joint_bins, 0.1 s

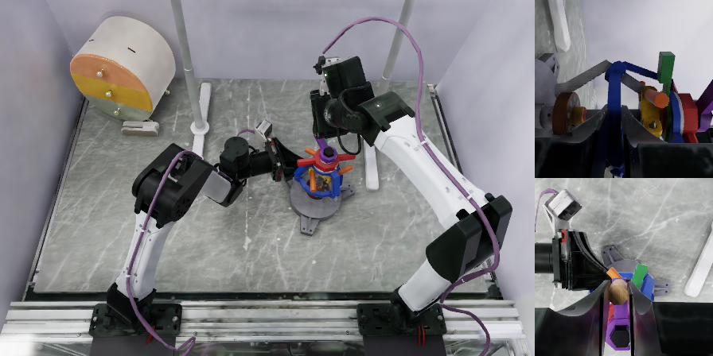R joints 30 94 96 -49 8 11, 375 -108 253, 65 22 -72, 29 -96 -4, 17. L joints -33 129 61 69 41 -89, 354 -92 123, 27 -96 2, -1 1 100, 12. Camera -175 42 954, 51 -4 -86, -1 -100 4

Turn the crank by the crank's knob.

128 128 128 128 128 127 0 128 128 128 128 128 128 0
